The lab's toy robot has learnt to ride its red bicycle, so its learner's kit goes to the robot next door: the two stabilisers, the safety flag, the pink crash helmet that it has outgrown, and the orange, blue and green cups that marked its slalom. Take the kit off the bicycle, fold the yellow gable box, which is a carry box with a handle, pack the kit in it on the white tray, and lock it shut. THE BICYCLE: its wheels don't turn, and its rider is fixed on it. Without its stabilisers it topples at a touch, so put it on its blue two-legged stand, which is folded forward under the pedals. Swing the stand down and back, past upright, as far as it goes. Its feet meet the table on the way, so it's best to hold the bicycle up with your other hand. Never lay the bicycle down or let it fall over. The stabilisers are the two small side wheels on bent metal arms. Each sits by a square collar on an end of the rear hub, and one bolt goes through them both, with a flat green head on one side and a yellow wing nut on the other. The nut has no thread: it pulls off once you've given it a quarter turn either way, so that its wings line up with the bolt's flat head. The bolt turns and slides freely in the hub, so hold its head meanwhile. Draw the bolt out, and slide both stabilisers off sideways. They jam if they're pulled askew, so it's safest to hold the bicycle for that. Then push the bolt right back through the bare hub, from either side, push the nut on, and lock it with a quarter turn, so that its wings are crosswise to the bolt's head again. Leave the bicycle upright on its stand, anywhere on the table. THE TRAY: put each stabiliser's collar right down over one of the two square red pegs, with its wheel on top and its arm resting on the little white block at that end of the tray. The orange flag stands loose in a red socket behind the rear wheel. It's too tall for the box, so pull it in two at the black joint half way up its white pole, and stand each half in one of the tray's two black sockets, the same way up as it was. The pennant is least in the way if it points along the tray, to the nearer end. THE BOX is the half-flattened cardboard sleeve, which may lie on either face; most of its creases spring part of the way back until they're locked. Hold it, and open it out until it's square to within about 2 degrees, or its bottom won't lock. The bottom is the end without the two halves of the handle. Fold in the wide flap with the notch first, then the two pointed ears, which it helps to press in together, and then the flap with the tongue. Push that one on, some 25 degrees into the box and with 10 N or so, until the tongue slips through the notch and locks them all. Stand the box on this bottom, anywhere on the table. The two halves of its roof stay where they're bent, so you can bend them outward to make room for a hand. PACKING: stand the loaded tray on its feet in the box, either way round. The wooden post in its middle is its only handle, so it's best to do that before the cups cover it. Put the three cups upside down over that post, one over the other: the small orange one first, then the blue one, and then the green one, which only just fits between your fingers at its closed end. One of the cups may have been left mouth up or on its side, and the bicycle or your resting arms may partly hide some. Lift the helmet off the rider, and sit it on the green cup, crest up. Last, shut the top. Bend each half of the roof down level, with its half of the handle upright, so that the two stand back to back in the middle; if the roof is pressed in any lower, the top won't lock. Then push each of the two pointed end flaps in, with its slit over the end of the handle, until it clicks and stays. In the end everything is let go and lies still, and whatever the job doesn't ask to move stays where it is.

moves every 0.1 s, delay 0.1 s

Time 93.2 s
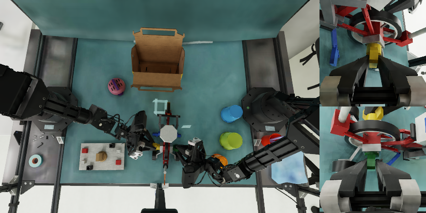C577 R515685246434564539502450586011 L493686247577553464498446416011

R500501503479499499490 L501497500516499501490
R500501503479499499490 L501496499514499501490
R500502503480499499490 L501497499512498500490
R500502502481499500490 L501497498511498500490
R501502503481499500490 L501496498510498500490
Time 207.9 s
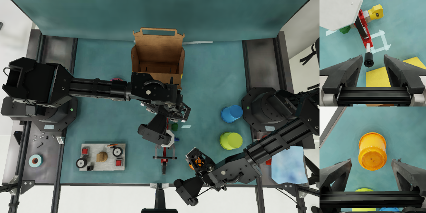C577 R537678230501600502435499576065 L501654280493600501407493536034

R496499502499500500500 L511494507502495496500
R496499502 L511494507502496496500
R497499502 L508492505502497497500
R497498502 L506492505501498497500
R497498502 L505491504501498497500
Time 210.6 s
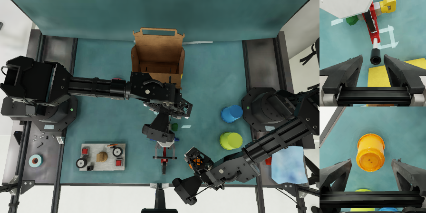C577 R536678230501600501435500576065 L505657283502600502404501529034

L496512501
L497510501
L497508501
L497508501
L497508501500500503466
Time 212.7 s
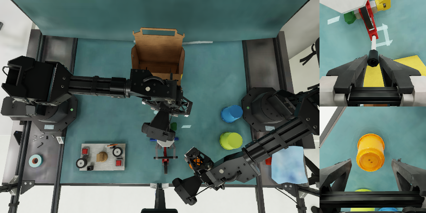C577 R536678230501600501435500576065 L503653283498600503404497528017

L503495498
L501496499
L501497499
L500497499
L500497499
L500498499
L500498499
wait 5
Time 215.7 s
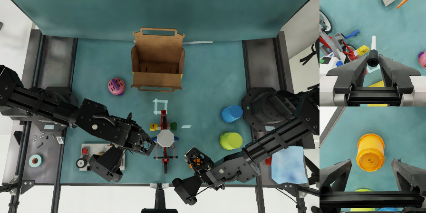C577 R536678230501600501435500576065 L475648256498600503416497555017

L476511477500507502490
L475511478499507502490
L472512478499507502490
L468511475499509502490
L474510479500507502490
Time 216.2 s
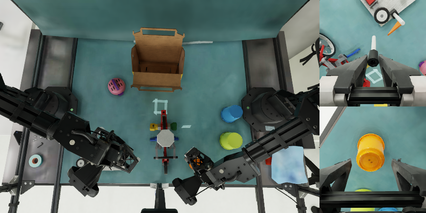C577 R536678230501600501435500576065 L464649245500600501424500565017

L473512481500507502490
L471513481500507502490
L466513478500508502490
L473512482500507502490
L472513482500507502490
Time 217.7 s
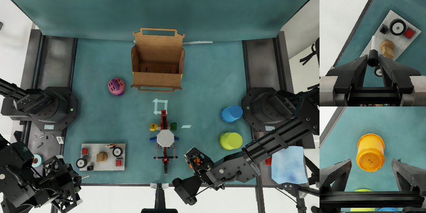C577 R536678230501600501435500576065 L430652223502600494448507585017

L490513499503502502490
L490514498503502502490
L493516500503502502490
L496518501503501502490
L497520502503500502490
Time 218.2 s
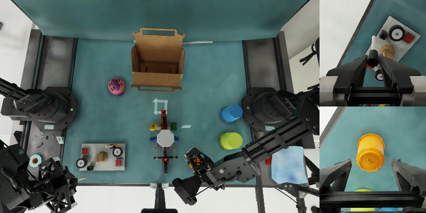C577 R536678230501600501435500576065 L427653221502600493450507586017

L497520502503500502490
L497518502503500502490
L498516503503500502490
L498515503504500502490
L498514503504500503490
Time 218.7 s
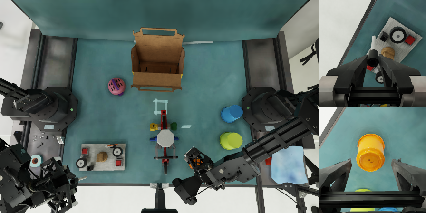C577 R536678230501600501435500576065 L427655221503600493450508586017

L498513503504500503490
L499513503504500503490
L498511503503500502490
L499507502
L500504501
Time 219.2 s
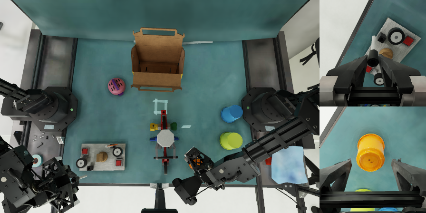C577 R536678230501600501435500576065 L426658222501600496450505586017

hold
hold
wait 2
L501501506
L501502511
L501500510
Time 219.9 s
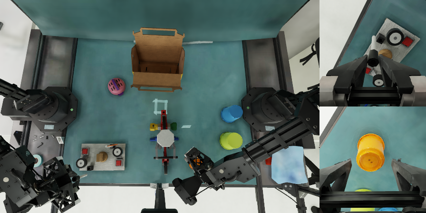C577 R536678230501600501435500576065 L426659223500600497450503587017

L503498510
L503497510
L503498510
L503498509500499500490
L502500506
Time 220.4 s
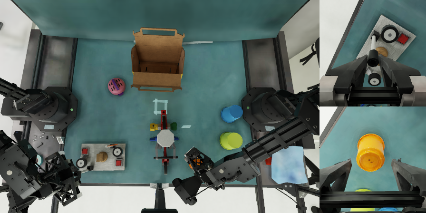C577 R536678230501600501435500576065 L427660227500600497450503586017

L501503504
L501503503
L502501502
L501499501
L501499501
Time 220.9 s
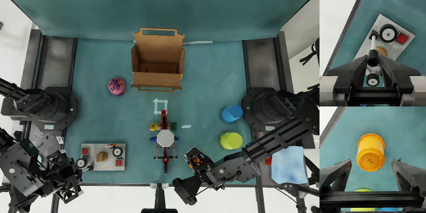C577 R536678230501600501435500576065 L427661228500600497449503586017

L501498501
L501499501
L501499501
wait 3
L500502501
L501505500
L501508500
L501509500
L501510500
L501511500
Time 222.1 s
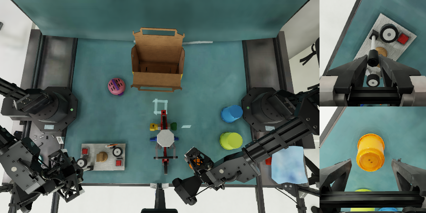C577 R536678230501600501435500576065 L427663228501600496449504586017

L501512500
L501512500
L501510500
L501508501
L500506501
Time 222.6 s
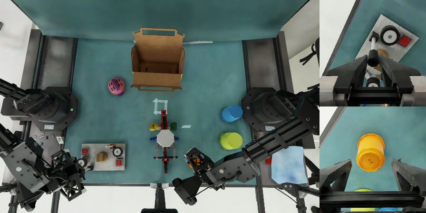C577 R536678230501600501435500576065 L427666227501600496449504586017

L501504500
L500503500
L500503501
L500503500
L500503500
L500502500
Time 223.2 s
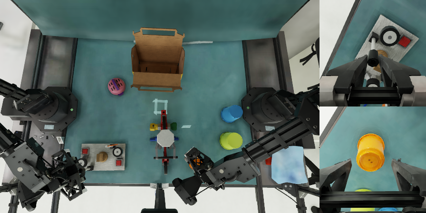C577 R536678230501600501435500576065 L427667228501600496449503586017

hold
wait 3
L500500500500500500518
L501500500500500500518
L500500500500500500515
hold
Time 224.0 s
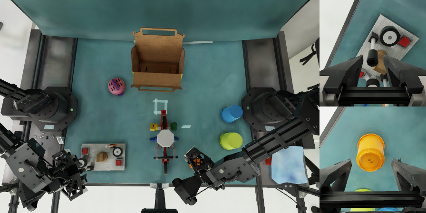C577 R536678230501600501435500576065 L427667228501600497449503586033

hold
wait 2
L500490500
L500482500
L501474499
L502470499498499499500
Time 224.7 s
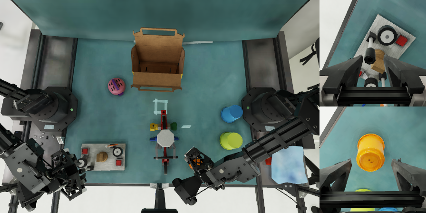C577 R536678230501600501435500576065 L427664228499600499449501586033

L502478499498499498500
L502486499498498499500
L503491498498496499500
L504493499498493499500
L506495502497487499500
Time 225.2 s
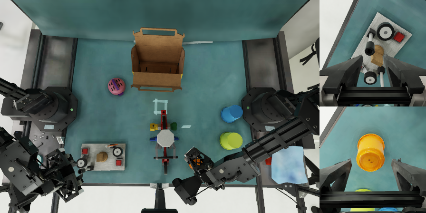C577 R536678230501600501435500576065 L427660229500600498446501584033

L508496503496482500500
L509498505496479500500
L508499506497478500500
L507500507498478501490
L507500507497478501490
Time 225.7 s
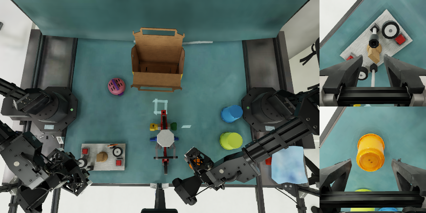C577 R536678230501600501435500576065 L430660231500600495425504566032

L508500507497478501493
L508500507497478501500
L507500507497478501500
L507500507497478501500
L507500507497478501500
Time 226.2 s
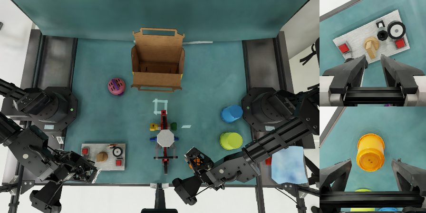C577 R536678230501600501435500576065 L434661234500600492407503537023

L507500507498478501500
L507500506498480501500
L506500506497481501500
L505502504498486500500
L503503503498490500500
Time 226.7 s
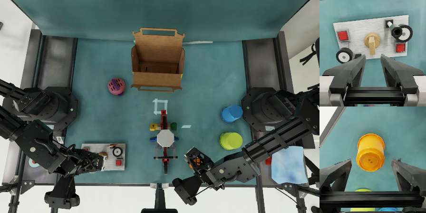C577 R536678230501600501435500576065 L437662237500599490400501505023

L501511501499495500500
L501516501499497500500
L501519500
L501517500
L501514501
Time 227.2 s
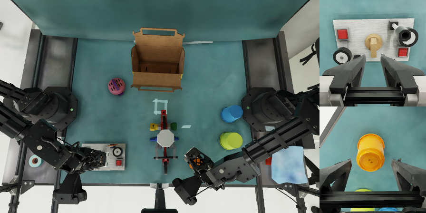C577 R536678230501600501435500576065 L437668237501599489400501501023

L500511501
L500510501
L500510500
L500510500500499500500
L500510500
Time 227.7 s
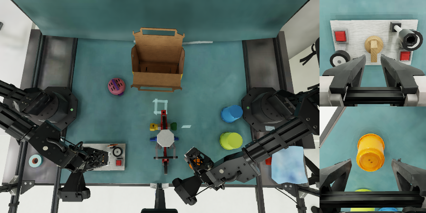C577 R536678230501600501435500576065 L438671237501599489400501500023

L500506500
L500503500
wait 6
L499502500
L498503499
L499514499
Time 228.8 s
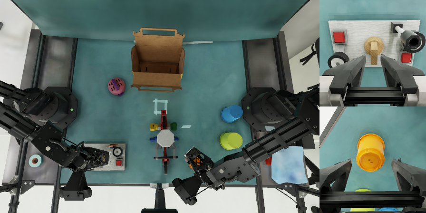C577 R536678230501600501435500576065 L437674237501599489400501499023

L499523499
L499519499
L499511499
L499507499
L499504499
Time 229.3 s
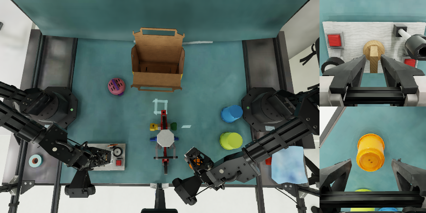C577 R536678230501600501435500576065 L437680237501599489400501498023

L499502499
hold
hold
L499500499500501500477
L499500499500501500477
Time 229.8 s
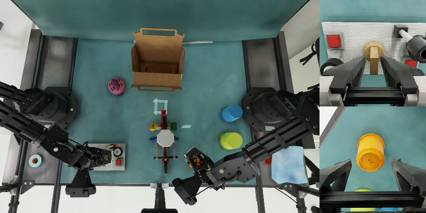C577 R536678230501600501435500576065 L438681237501599489400501498011

L499500499500501500489
L499500499500501500489
L500500500500500500489
L500491500
L500482500
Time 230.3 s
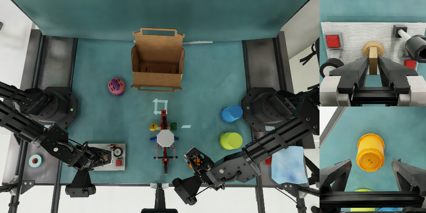C577 R536678230501600501435500576065 L437681237501599489400501499012

L501474499
L504468497
L505475496498500497490
L505484496498500497490
L505489496498499498490
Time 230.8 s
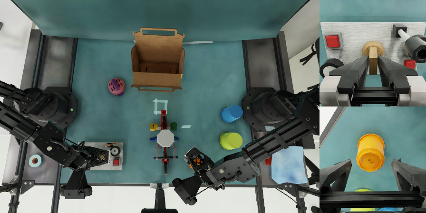C577 R536678230501600501435500576065 L436675238499600491400499500012

L505490495498499498490
L505491495498499497490
L505491495498499497490
L504493496
L503495497
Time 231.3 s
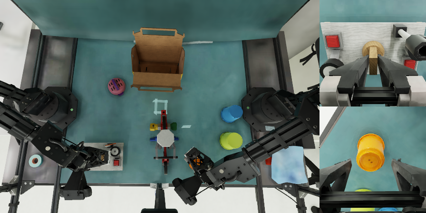C577 R536678230501600501435500576065 L437673237500599489400500499012

L501498498
hold
hold
hold
hold
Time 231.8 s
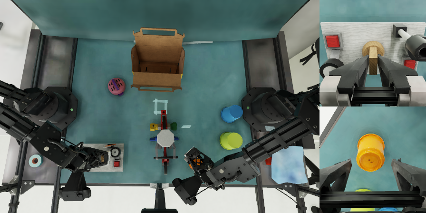C577 R536678230501600501435500576065 L437672237501599489400501499012

hold
hold
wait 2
L509491509501502501490
L517482518502504501490
L523476526503504501490
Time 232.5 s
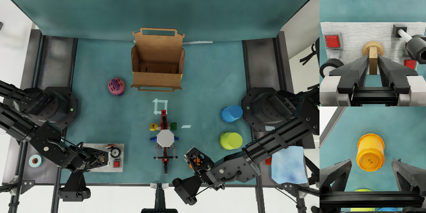C577 R536678230501600501435500576065 L438671238500599489400501502012

L518482521503502501490
L517482520502502501490
L517479522503503501490
L521475526503503501490
L516481522
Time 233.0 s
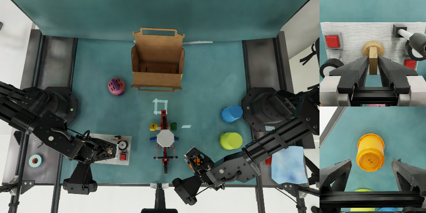C577 R536678230501600501435500576065 L447662247499600494400500507012

L515481522502501501490
L515478523502502502490
L519473527502502501490
L514482522
L514482521
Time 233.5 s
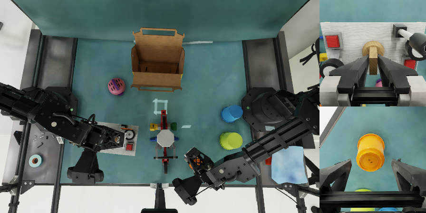C577 R536678230501600501435500576065 L455651257499600496400500510012

L515479522501501502490
L518475527
L514485522
L514486523501500502490
L517483524
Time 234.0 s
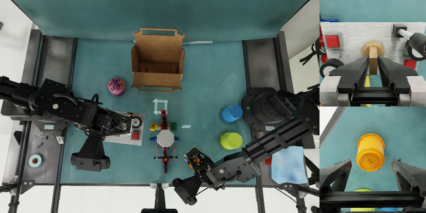C577 R536678230501600501435500576065 L461641266499600497401500511012

L520479527
L515487523
L515488524501499501490
L518487525
L522484530500500500490
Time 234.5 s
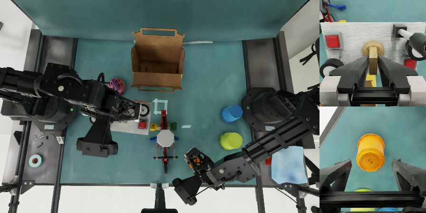C577 R536678230501600501435500576065 L467633274500600498401500512012

L516490525
L516492526
L519493529
L523491534500499501490
L516495527
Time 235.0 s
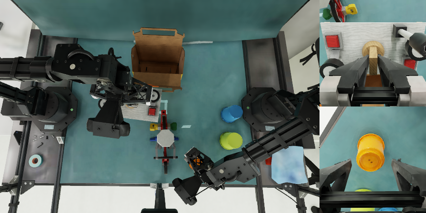C577 R536678230501600501435500576065 L476627285501600498401502513012

L515497529
L517499532499498502490
L520500537499497502490
L513501530499497502490
L512502530498497502490
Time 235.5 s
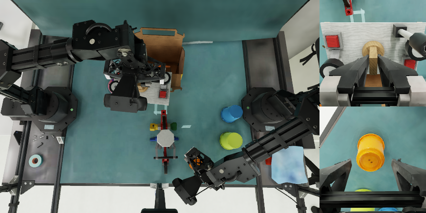C577 R536678230501600501435500576065 L484625299501600498400501509012

L513504532498498502490
L516505537497498502490
L510504531498497502490
L509504532498498501490
L511506533497499500490
